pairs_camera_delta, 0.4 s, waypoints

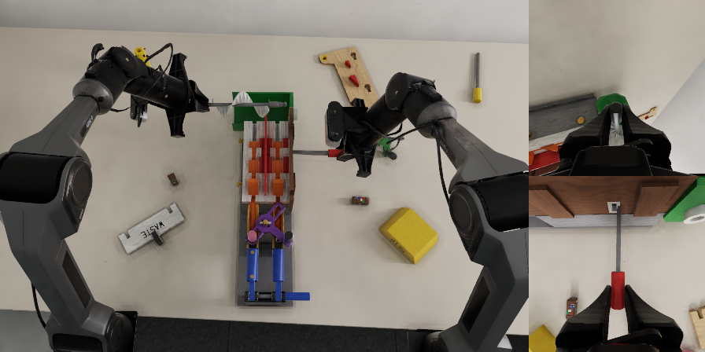R 162 -49 850, -32 38 87, 4 -91 41, 15. L -131 -148 850, 51 11 85, 0 -99 13, 13. Camera 840, -1 -38 -93

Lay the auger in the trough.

R: position x=+5 y=+3 z=+0 rotation rx=+0.5 ry=-0.7 rz=-0.8 grip=-15 | L: rotation rx=+0.0 ry=-0.1 rz=-0.5 grip=-13
